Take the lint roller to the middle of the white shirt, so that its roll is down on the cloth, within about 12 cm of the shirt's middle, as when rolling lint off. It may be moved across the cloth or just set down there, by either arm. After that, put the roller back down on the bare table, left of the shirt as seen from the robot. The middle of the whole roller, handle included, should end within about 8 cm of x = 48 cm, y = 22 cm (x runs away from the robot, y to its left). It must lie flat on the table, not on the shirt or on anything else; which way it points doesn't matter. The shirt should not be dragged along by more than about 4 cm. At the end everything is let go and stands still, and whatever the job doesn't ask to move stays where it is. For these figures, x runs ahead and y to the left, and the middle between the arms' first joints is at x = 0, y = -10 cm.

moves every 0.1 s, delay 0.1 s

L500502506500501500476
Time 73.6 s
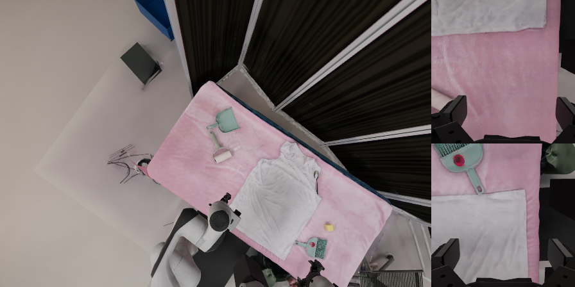C585 R603792123499600497439497421085e532705031 L504791200502600499440500420085e431705107

L500504512500501500476
L499509527500503500479
L499514540500505500488
L498515541500505501500
L498518545500507502500
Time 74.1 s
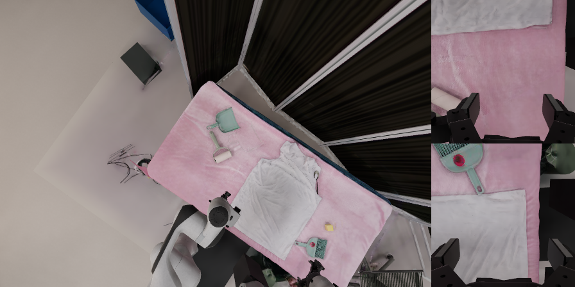C585 R603792123499600497439497421085e532705031 L504793206503600499438501421061e434703112

L498519548500508502500
L498519552500509502500
L498516543500507502500
L498517544500507502500
L498518546500508502500
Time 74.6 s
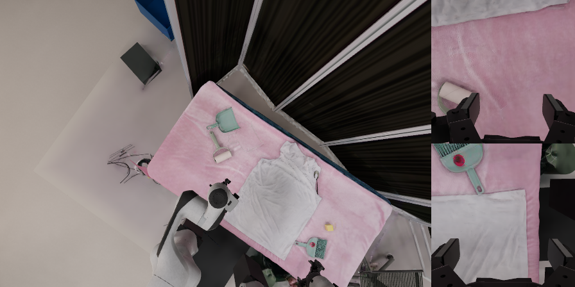C585 R603792123499600497439497421085e532705031 L504798219502600499433501426061e442699123

L498519551500510501500
L497517543500508502500
L497519544500508502500
L498520545501509502500
L498521550501510501500
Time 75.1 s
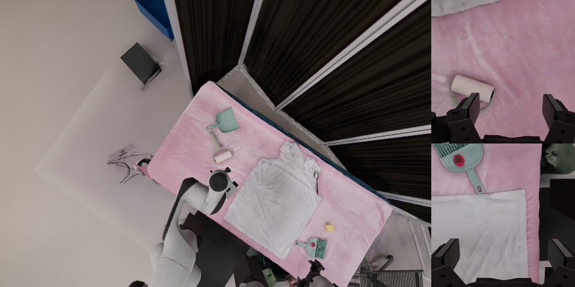C585 R603792123499600497439497421085e532705031 L504803233502600499427500432061e449698135

L498518542501509501500
L498520543500509501500
L499522544500509501500
L500524548500509500500
L501521540500507500500
